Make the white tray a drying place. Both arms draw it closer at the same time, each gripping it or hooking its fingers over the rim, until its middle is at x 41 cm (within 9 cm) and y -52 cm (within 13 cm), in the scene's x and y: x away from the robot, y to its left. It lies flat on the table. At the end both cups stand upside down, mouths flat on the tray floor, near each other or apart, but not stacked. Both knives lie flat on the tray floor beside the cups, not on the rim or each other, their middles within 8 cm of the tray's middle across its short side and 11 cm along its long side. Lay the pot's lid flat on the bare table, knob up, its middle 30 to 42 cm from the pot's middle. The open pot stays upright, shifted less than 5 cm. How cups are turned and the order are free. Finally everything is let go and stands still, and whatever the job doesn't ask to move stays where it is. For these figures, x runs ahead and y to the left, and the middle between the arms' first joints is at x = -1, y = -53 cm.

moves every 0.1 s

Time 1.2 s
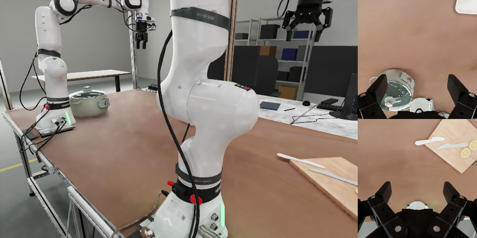C519 R608498452497600500567502426088e521448376 L433507637493600495558500419088e343449569

R496505506500500500460 L503505499500500500460
R492510513500501500460 L507510498500500499460
R486518524501501500460 L512517497499500499460
R482524532502502500465 L517523496499500498465
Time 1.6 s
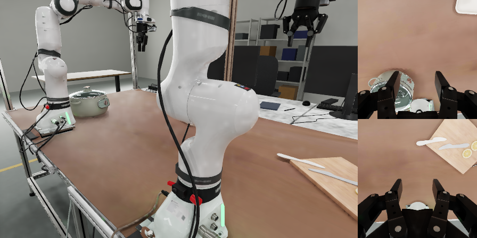C519 R606501455497600499567502426051e521448376 L434509637493600495558500418051e344449569

R479527536502503501481 L520525495499500498481
R477529538502503501489 L522527493499500497490
R476528538503503502500 L523527492498500497500
R476528539503503502500 L523527491498500497500
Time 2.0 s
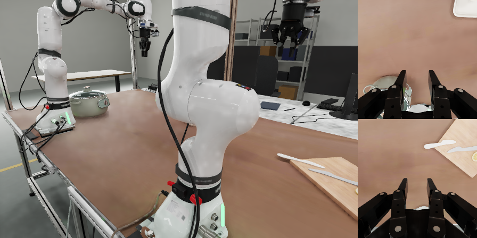C519 R600509466497600500567502425036e521449378 L439518636494600495557499418036e346450570

R482519528503503502500 L517519493
R482519528503503502500 L518519493
R481520530503504502500 L519520493499499497500
R478523535503504502500 L522523492498499497500
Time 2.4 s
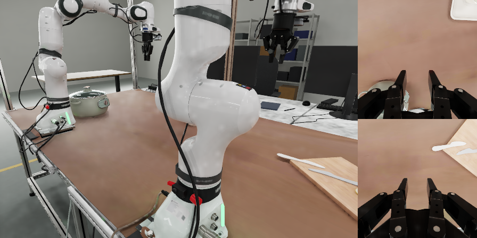C519 R596516474496600501565504424036e522449381 L444524635495600494556498417036e348451571

R481519529502503501500 L518518493498499497500
R480520530502503501500 L518520493498499497500
R480521532503503502500 L519521493499499497500
R478524535503504502500 L521524492499500497500
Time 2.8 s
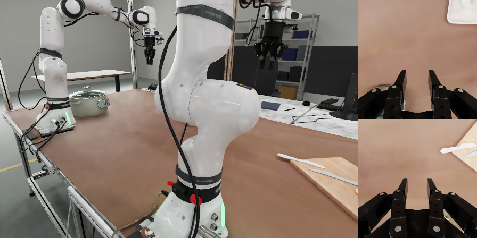C519 R591522482496600502564505424036e522450384 L448531634497600493556496417036e350452573

R482519528503503502500 L518519492
R482520529503503502500 L519520492498499498500
R481521531503504502500 L520521493498499497500
R478523535503504502500 L522523493498499497500
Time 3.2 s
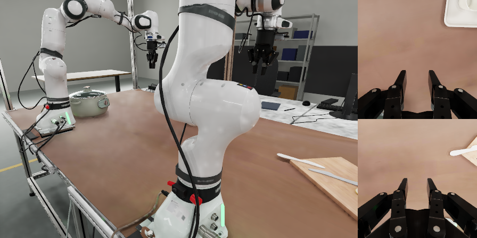C519 R586529490495600504563506423036e524450387 L453537633498600492555494417036e353454574

R481518528502503502500 L518518494498499497500
R481520530502503502500 L518520493498499497500
R481520532503503502500 L520521493499499497500
R479523536503504502500 L522523492499500497500
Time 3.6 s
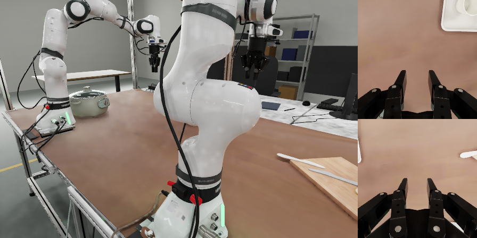C519 R581536498495600505562507422036e525452392 L457544632500600491555493417036e356455576

R482518529502503502500 L518518492
R481519530502503502500 L519520492
R481519533502504502500 L520521493498499497500
R479521538503504502500 L522523493498499497500
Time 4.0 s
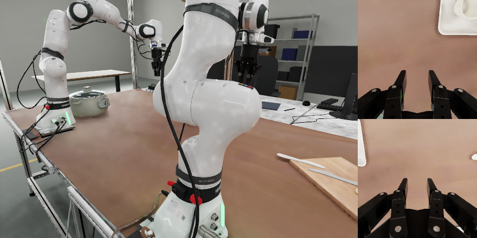C519 R576543506494600506561508421036e526453396 L461550630501600491554492416036e359457577

R483515532503503502500 L518518494498499497500
R483517534502503502500 L519519494498499498500
R483517536502503502500 L521520493498499497500
R481520540503504502500 L524522493498499497500
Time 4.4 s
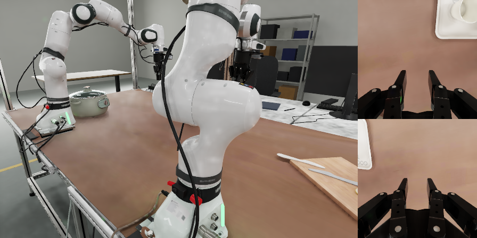C519 R571549514494600507560509420036e528456401 L465557629502599489554490416036e362460579

R485515534502503502500 L521517494499499497500
R484517535502503502500 L521519494498499498500
R484518536502503502500 L523519495498499497500
R482521540502504502500 L526522495498499497500
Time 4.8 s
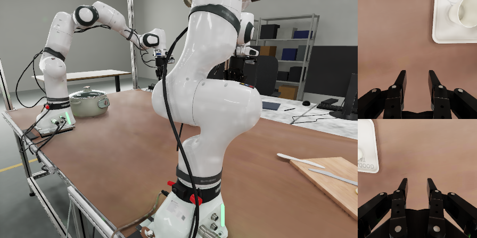C519 R566556522493599509558511420036e529459407 L469564628504599488553488416036e365462580

R485516533502503502500 L523516496499499497500
R485517535502503501500 L523518495498499497500
R484518537502503501500 L524519495498499497500
R482520541502503501500 L526522494498500497500
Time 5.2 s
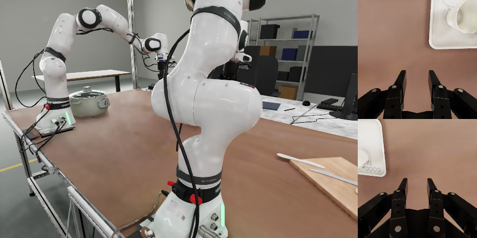C519 R561562530492599510557513419036e530463413 L473570626505599488553487416036e368465582

R486516534502503501500 L522517496
R486518535501503500500 L523519495498500497500
R486519537502503500500 L523521495498499497500
R484521540502503500500 L524523494498499497500
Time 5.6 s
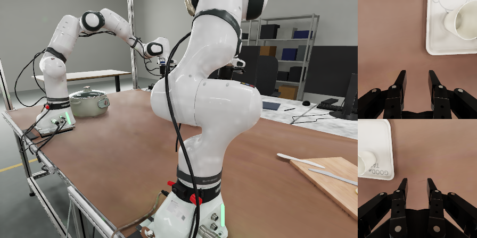C519 R556569539491599512555515418036e531468420 L477577625506599487552485416036e372469584

R488516533 L520518495499499497500
R488519534 L520520494
R488521535501503499500 L520521494
R487525539502503499500 L521524493499499498500
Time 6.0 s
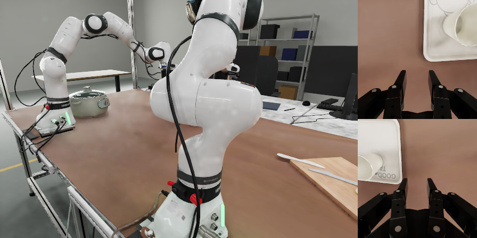C519 R551575546490599513554516418036e531474426 L481584624507599486552484416036e375472585

R490520532501503499500 L518519495
R491524531501502499500 L518521495
R492528531501502499500 L517523495
R491532533502502498500 L517526493
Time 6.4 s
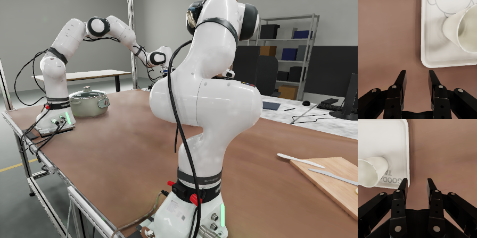C519 R547584553489598513553517417036e531481432 L483591622508599486552484416036e378476586

R494525527501502498500 L515520494
R494528525501502498500 L515520495
R497527522 L514518496
R498527521501502498500 L513517496
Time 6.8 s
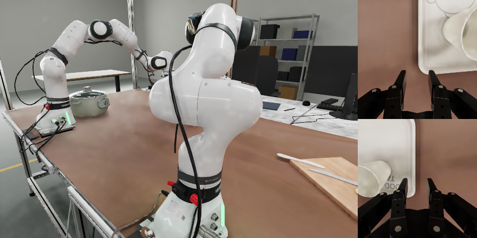C519 R544593558488598514553518417036e531488437 L485598620508599485552483416036e381479587

R499525519501502498500 L512516496
R500520517501502497500 L511513497
R501516515501501497500 L510510498
R501512513501501497500 L510507499
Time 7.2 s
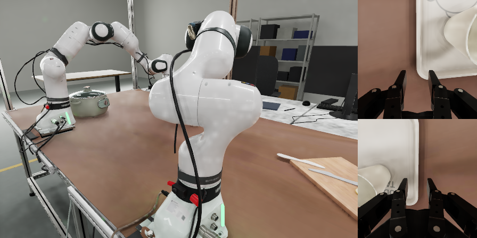C519 R542600561488598514552518417036e531494440 L486603619508599485552483416036e382482587

R502509511501501497500 L509505500
R503507510501501497500 L509504500
R503507510500502497500 L509504500
R503507510500502497500 L509504500
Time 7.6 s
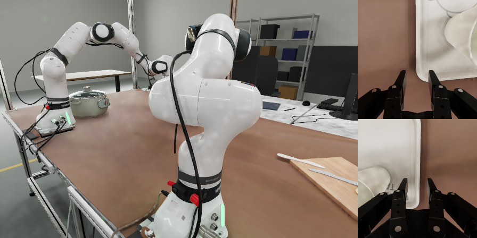C519 R542603562488598514552518417036e531496442 L486604618508598485552483416036e383483587

R503508510500502497500 L509504500
R503506509500501497500 L509503500
R504503508500501497500 L509502500
R504500507501501497500 L508501501
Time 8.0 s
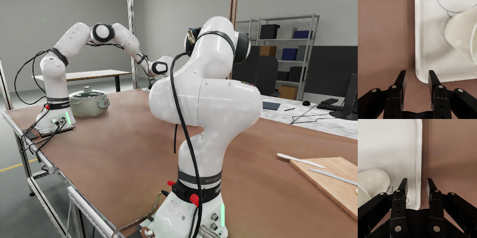C519 R541606563488598514552518417036e531498443 L486605618508598485552483416036e383483587

R505498506501501497500 L508500501
R504498506500501497500 L507500501
R504498505 L504500502
R503498504 L502500502
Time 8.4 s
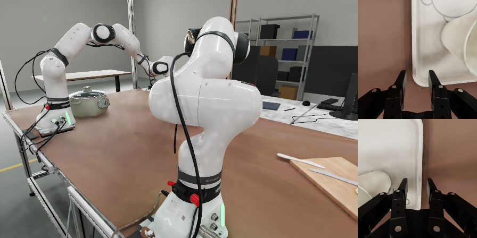C519 R542605564490598515552518417036e530499443 L488605618509598485552483417036e384484587

R502500503 L500500502
R501501501
hold
hold
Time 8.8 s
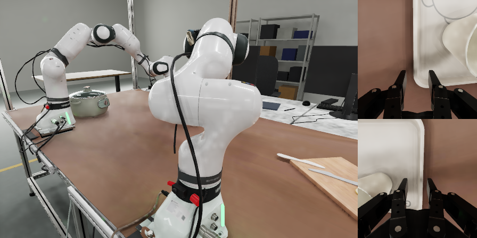C519 R543605565491599514552517416036e530500443 L489605618509599486552483417036e384484587

hold
hold
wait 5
R499505500 L500505498
R499510500 L501511497
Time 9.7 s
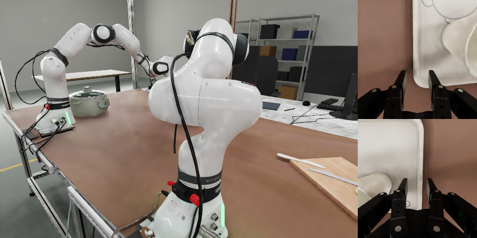C519 R543606565491599514552517416036e530500444 L489606618509599486552483416036e384485587

R499516500 L501516497
R499520501 L501521498
R500521503 L502522500
R500521505 L502522501
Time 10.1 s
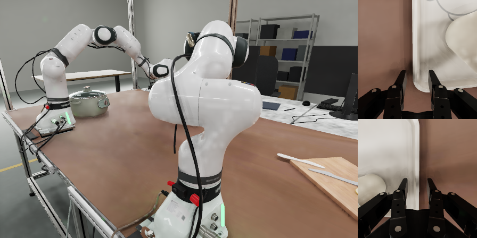C519 R542611563491599512552515416036e530502444 L488611617508599485552483417036e385487587

R501515506 L503515502
R501509507 L504508502
R501503507 L504503503
R500500506 L504500503
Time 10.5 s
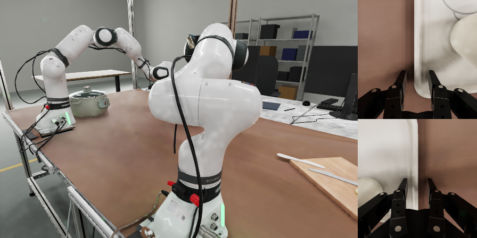C519 R542614563490599512552515416036e530504445 L488614617508599485553483417036e386488588

R500500506 L503500502
R500500505 L503501502
R500501504502500500464 L502502501500501500464
R501501502502500500464 L501502501500501500464
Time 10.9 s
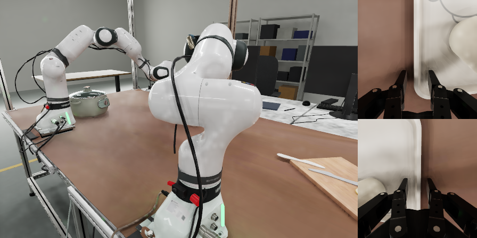C519 R542613565491599514552517416027e530504445 L489613617509599485553483417027e386489588

R501502501501500500465 L500502501500501500465
R500501499500500500481 L499501500500501500481
R499501500500500500491 L500500499500501500489
R499501500500500500491 L499500499500501500489
R499501499500500500491 L500500499500501500489
R499501499
R499501500
R499501500
R499501499
R498495498 L499495498
R497490497 L498489497
R493486489 L493486489
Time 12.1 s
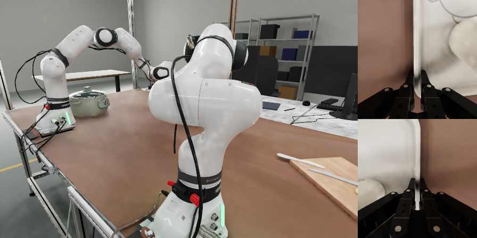C519 R543613565491599514552517416010e530504445 L489614618509599485553483417012e386489588

R488482481 L489482481
R482481471 L483480471
R477479462 L478479462
R474479455 L473480454
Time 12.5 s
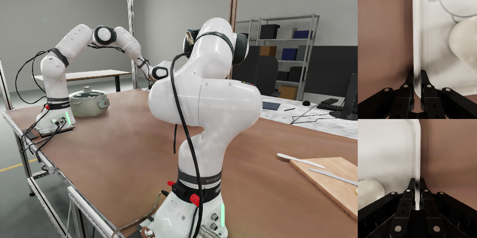C519 R540613560492599515552517416010e529498443 L487613613509599486551483416012e385486586

R471480451 L470481450
R470481449 L468482447
R468482449 L467483447
R468483449 L467484447
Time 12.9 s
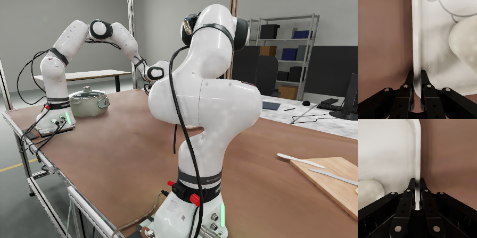C519 R534612549493599514552516416010e527487438 L481612602508599486551484415012e382479582

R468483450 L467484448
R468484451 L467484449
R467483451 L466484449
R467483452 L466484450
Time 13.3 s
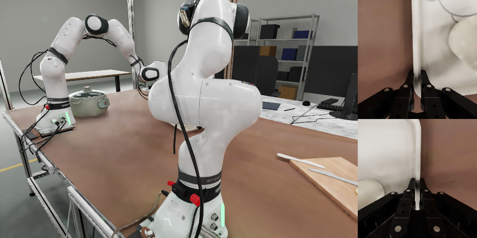C519 R528612537493599514552515416010e524479432 L474612590508599486550484415012e379473578

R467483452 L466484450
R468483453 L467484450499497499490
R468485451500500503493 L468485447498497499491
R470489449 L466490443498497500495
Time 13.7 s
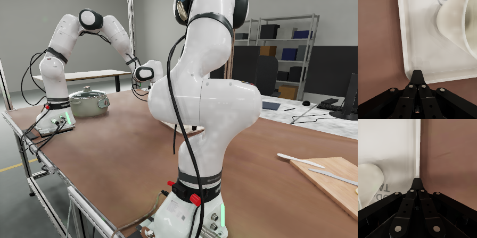C519 R520611526492599515553517417000e522472427 L469610577508599486548483414000e376468573

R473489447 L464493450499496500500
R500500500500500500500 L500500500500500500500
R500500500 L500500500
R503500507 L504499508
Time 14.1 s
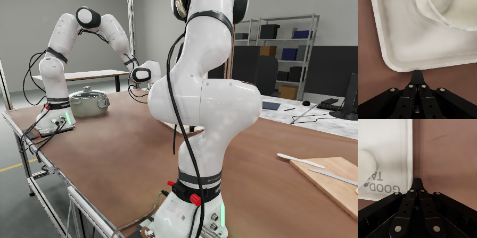C519 R517611522492598515553517417000e520469424 L467610571509599486547483413000e375466570

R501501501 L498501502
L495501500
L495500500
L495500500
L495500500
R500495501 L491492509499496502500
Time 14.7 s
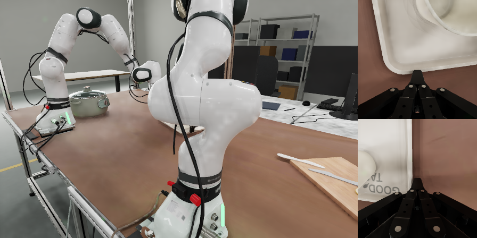C519 R517611522492598515553517417000e521470425 L468610571509599485547483413000e375467571

R500491501499500501500 L486483517498493503500
R502488501 L490481531498492503536
R503485501498501502500 L496478542499493501536
R504484499497501502500 L501478540499495500535
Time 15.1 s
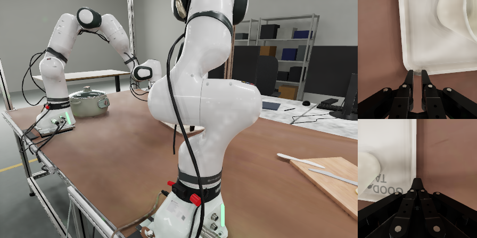C519 R517610524492598516553518417000e521470425 L467609579507599486551484416020e374466572

R507485502497501502536 L509481539499497500522
R510486505498501502536 L515485537499498500509
R511487506498501502535 L518488534
R513490507498500502522 L527494533
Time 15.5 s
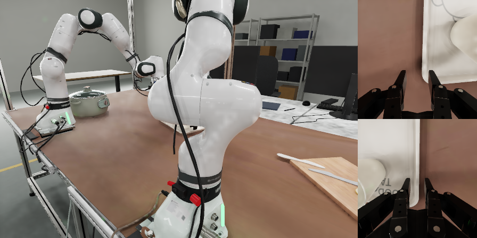C519 R520607527492599515552517416032e521470425 L470604590507599486553484417036e374467575

R513493508498500502509 L533500532
R512495508 L535503529
R510498508 L540506525
R508500507499499502500 L540506521
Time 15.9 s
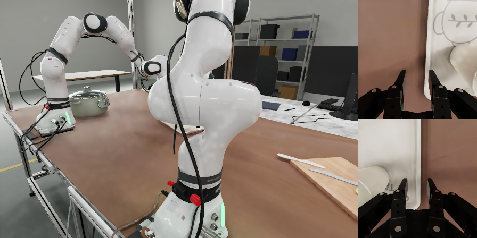C519 R523605529493599515552517416036e522470425 L479604597508599485553483417036e379473578

R507501506499499502500 L538505518
R506501505498499503500 L534504516
R505501503498499503500 L525503512
R504500502498499503500 L521502508
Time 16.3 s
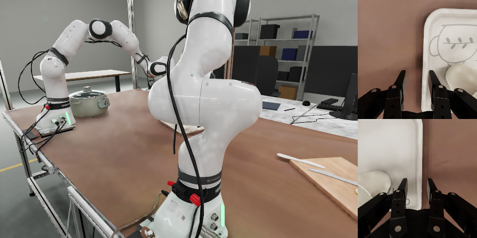C519 R525605531493599515552517416036e523471426 L488605601508598484553482417036e384479581

R503500502499499502500 L518502505
R501500501499499502500 L516501504
R501500500499499502500 L515500505
R502500500499499502500 L514500505
